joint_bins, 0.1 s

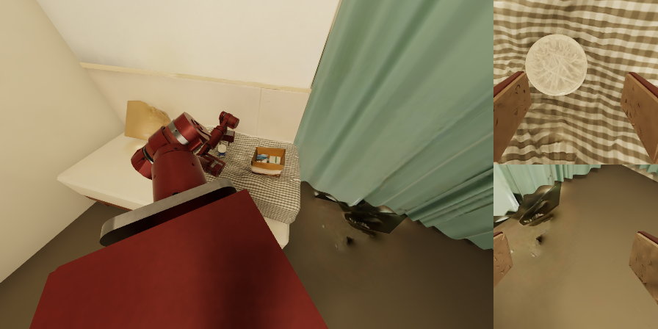R joints 118 -77 -87 -77 18 54 -10, 603 -392 155, 80 2 -60, 3 -100 0, 74. L joints 60 58 -113 -69 1 95 -22, 273 868 138, 6 33 -94, 84 -52 -13, 57. Base. Head 63 45. Camera 39 67 794, 32 60 -73, 89 -45 2

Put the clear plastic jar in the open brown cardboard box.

128 128 128 128 128 128 128 255 130 127 128 129 127 127 130 195 128 128 128 128 128
